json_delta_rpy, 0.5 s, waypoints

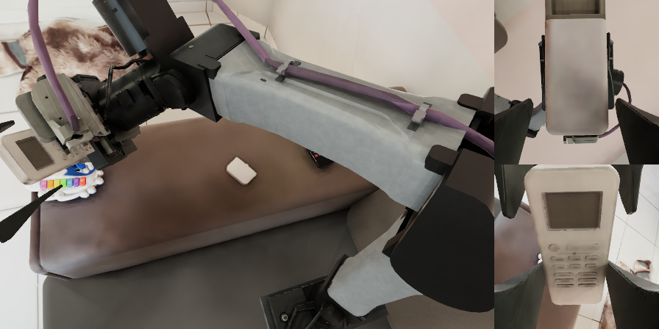R 303 114 212, -10 89 -44, 81 33 49, 59. L 266 153 239, 49 -86 -15, 79 35 51, 84. Camera 55 1 586, 38 -26 -89, -29 -95 16

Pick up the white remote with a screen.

{"right": {"position": {"x": -0.1, "y": -0.4, "z": -0.2}, "rotation": {"roll": 0.0, "pitch": 0.3, "yaw": 0.1}, "grip": 0.21}, "left": {"position": {"x": 0.9, "y": 0.0, "z": -0.8}, "rotation": {"roll": 0.7, "pitch": -0.3, "yaw": -0.3}, "grip": 0.21}}
